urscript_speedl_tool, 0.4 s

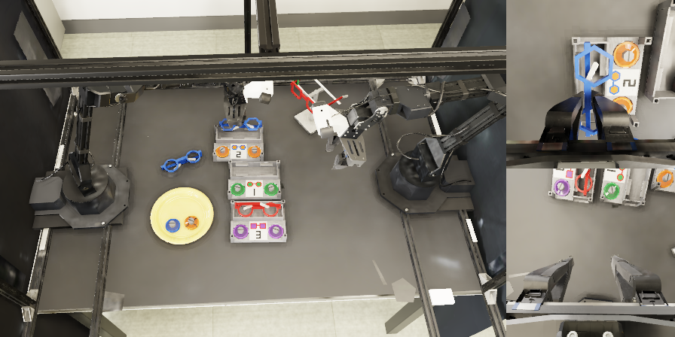R 200 947 607, -34 94 -6, -15 1 99, 51. L -36 1090 829, 19 98 0, -1 0 -100, 7. Camera 1175, 0 86 52, 100 0 0

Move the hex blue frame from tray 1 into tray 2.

speedl(in_tool([0.000, 0.000, 0.000, 0.00, 0.00, 0.00]), a=5) # right
rq_move(48) # right
speedl(in_tool([-0.007, -0.004, 0.016, 0.00, 0.00, 0.00]), a=5) # left
rq_move(255) # left
